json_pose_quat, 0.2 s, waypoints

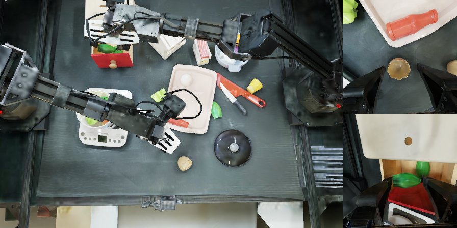R 159 183 80, 17 39 -91, 2 -92 -39, 55. L -118 32 28, 8 -7 -99, -64 -76 0, 61. Camera -230 -19 806, 22 1 -97, -2 -100 -1
{"right": {"position": [0.159, 0.183, 0.080], "rotation": [0.199, -0.976, 0.006, -0.085], "gripper": 0.055}, "left": {"position": [-0.118, 0.032, 0.028], "rotation": [0.019, 0.938, -0.343, 0.049], "gripper": 0.061}}

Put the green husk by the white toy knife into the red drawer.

{"right": {"position": [0.160, 0.185, 0.092], "rotation": [0.208, -0.974, 0.004, -0.090], "gripper": 0.050}, "left": {"position": [-0.116, 0.034, 0.022], "rotation": [0.012, 0.939, -0.339, 0.048], "gripper": 0.062}}
